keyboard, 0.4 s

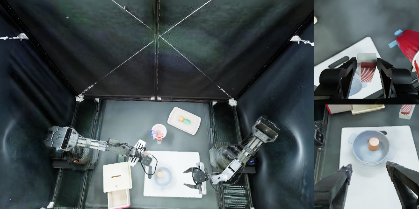R 164 1045 45, -82 57 0, 1 1 100, 50. L -72 1125 192, 38 92 8, 45 -26 85, 35. Camera 1241, 1 91 42, 100 -1 0

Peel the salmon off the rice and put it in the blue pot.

L> d52 r15 s66 k9 q11 l13 x35
